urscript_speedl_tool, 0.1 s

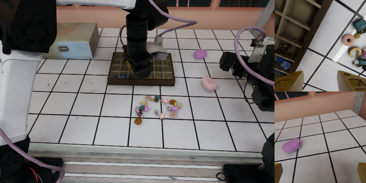R 358 367 501, 14 22 96, 98 11 -17, 93. L -3 385 451, 0 100 0, 46 0 -89, 36. Camera 468, 0 72 69, 100 1 0

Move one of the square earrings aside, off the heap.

speedl(in_tool([0.000, 0.000, 0.000, 0.00, 0.00, 0.00]), a=5) # right
rq_move(0) # right
speedl(in_tool([-0.038, 0.140, 0.001, -0.05, 0.02, 0.08]), a=5) # left
rq_move(155) # left
